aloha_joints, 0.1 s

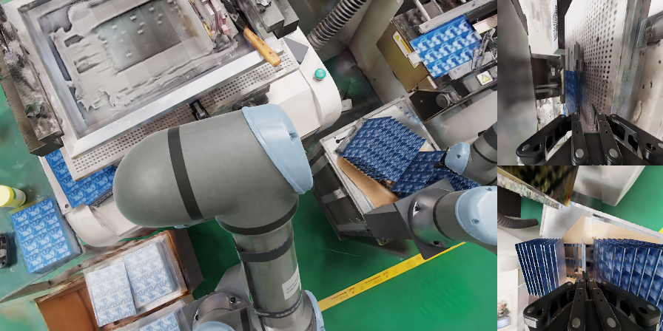R joints -144 -151 -152 27 109 8, 102 -521 -220, 21 27 -94, -86 -41 -31, 2. L joints -100 -133 -137 61 106 81, 543 150 43, 87 13 -47, -46 -6 -88, 27. Camera 183 153 858, 17 -8 -98, -42 -91 0
[-1.747, -2.317, -2.397, 1.069, 1.853, 1.418, 0.30, -2.514, -2.628, -2.655, 0.470, 1.907, 0.137, 0.02]

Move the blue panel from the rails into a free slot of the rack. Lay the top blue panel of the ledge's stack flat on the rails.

[-1.747, -2.317, -2.397, 1.069, 1.853, 1.418, 0.30, -2.503, -2.659, -2.646, 0.496, 1.908, 0.149, 0.00]
